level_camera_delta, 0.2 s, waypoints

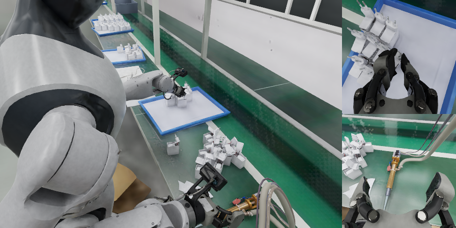R 162 577 397, 82 29 48, 51 -2 -86, 121. L 74 662 1161, 52 62 59, 75 0 -67, 7. Camera 768, 0 57 82, 100 0 0

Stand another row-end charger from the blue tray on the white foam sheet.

L502499495500496500493
